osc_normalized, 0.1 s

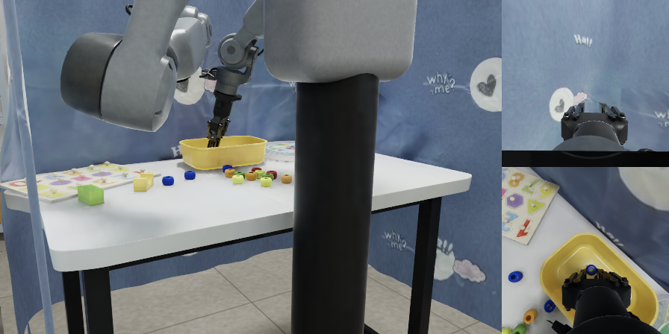R 583 -44 26, 25 15 -96, 72 -69 8, 27. L 476 315 303, 81 57 -8, 58 -82 0, 39. Camera -556 464 268, 85 -48 -22, -49 -87 0

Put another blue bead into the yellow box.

[0.005, -0.002, 0.015, -0.003, -0.004, 0.006, 0.09, 0.000, 0.000, 0.000, 0.000, 0.000, 0.000, 0.11]
